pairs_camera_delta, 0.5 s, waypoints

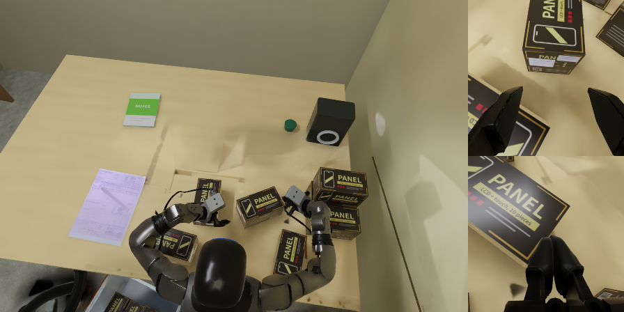R 194 165 1103, -62 -13 78, 54 -78 30, 0. L -37 211 1046, 68 15 72, 41 74 -54, 67. Camera 1121, 2 -53 -85

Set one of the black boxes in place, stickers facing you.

R: position x=+1 y=-15 z=+6 rotation rx=+0.0 ry=+1.7 rz=-3.8 | L: position x=+15 y=+1 z=+11 rotation rx=-0.2 ry=-1.8 rz=+3.5 grip=-1
